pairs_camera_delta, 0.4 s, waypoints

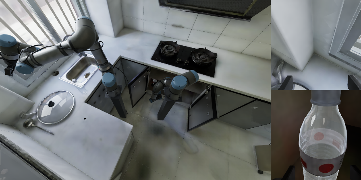R 350 -124 1918, -2 -53 85, 100 -7 -2, 87. L -927 -144 821, -61 46 64, -10 -85 51, 88. Camera 1698, -4 -51 -86

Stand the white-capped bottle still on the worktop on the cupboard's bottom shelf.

R: position x=+14 y=+146 z=-25 rotation rx=-14.9 ry=-1.0 rz=-16.5 grip=+1 | L: rotation rx=+0.1 ry=+0.0 rz=+0.0 grip=+1
